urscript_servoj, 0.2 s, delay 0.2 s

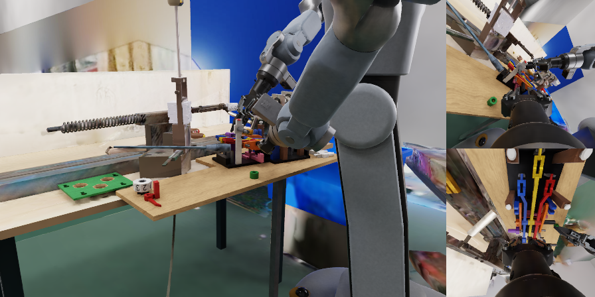R joints 15 44 -87 121 -99 20 -28, 356 7 109, 35 51 -79, -82 57 1, 19. L joints 83 -28 15 -114 -72 -12 12, 245 51 91, 53 -77 -35, -39 -59 70, 28. Camera -71 926 307, 44 -86 -25, -89 -45 0
servoj([0.2533, 0.7649, -1.5246, 2.1164, -1.7203, 0.3559, -0.4828]) # right
rq_move(209) # right
servoj([1.4422, -0.4809, 0.2701, -1.9979, -1.2559, -0.2094, 0.2078]) # left
rq_move(187) # left

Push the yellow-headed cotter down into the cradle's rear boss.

servoj([0.2561, 0.7631, -1.5224, 2.1200, -1.7179, 0.3570, -0.4825]) # right
servoj([1.4591, -0.4549, 0.2639, -2.0059, -1.2659, -0.2241, 0.2162]) # left
rq_move(185) # left
